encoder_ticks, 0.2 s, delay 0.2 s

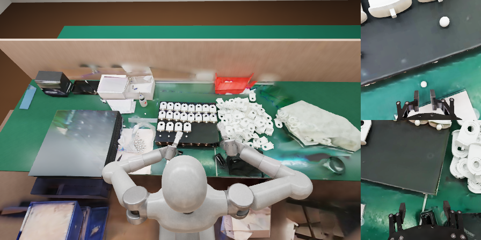R joints 72 73 -90 -122 117 33 -47, 419 -234 163, 50 11 -86, 20 -98 -1, 70. L joints -53 34 85 -104 -112 30 63, 406 54 55, 39 -14 -91, -33 -94 1, 21. Camera -81 14 1349, 51 1 -86, -3 -100 -2
2867,2873,1020,657,3377,2421,1512,70,1439,2434,3016,869,772,2395,2763,21

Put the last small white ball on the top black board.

2866,2874,1020,656,3377,2421,1512,70,1455,2403,3030,934,816,2390,2716,22
